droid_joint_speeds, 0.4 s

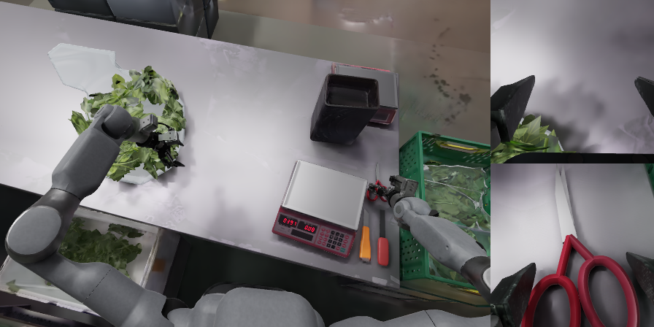R joints -102 -33 31 94 130 -8 10, 578 -489 12, 61 -6 -79, -11 -99 0, 82. L joints -74 -37 115 -74 -64 11 71, 539 328 181, 14 -48 -86, -96 -27 -1, 88. Camera 103 37 1076, 43 5 -90, 12 -99 0

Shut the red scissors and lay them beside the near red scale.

[0.08, 0.00, -0.03, 0.02, 0.00, -0.06, 0.01, 0.00, 0.00, 0.00, 0.00, 0.00, 0.00, 0.00, 0.00, 0.00]
